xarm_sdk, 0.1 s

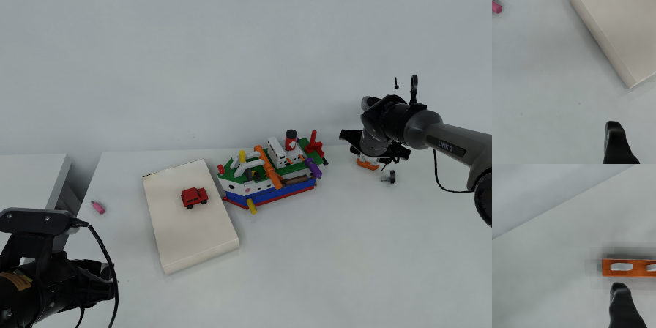R 546 -248 68, 45 -24 -86, -49 -87 -1, 36. L 224 261 175, 60 -8 -79, -13 -99 0, 33. Camera 37 36 585, 68 1 -73, -1 -100 -3
right.set_servo_cartesian([545.8, -247.8, 68.3, -179.1, -30.5, -29.6])
right.set_gripper_position(307)
left.set_servo_cartesian([224.4, 260.7, 175.2, -179.9, -37.5, -7.6])
left.set_gripper_position(284)

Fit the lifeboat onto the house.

right.set_servo_cartesian([544.8, -252.8, 63.2, -180.5, -30.7, -29.9])
right.set_gripper_position(309)
left.set_servo_cartesian([224.3, 261.0, 175.3, -179.9, -37.4, -7.6])
left.set_gripper_position(290)
